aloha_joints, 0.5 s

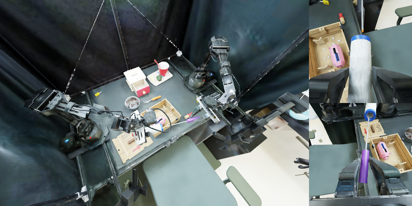R joints 57 7 2 -56 63 84, -316 -83 259, 8 82 -57, 99 -11 -2, 19. L joints -47 -10 11 21 58 -39, -253 140 260, -15 -56 -82, -97 26 1, 39. Camera -434 216 837, 45 -26 -85, -50 -87 0
[-0.815, -0.170, 0.186, 0.362, 1.019, -0.672, 0.63, 1.003, 0.122, 0.028, -0.973, 1.105, 1.465, 0.30]

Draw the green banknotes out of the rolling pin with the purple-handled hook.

[-0.815, -0.170, 0.186, 0.362, 1.019, -0.672, 0.00, 0.948, 0.134, 0.012, -0.971, 1.054, 1.422, 0.01]
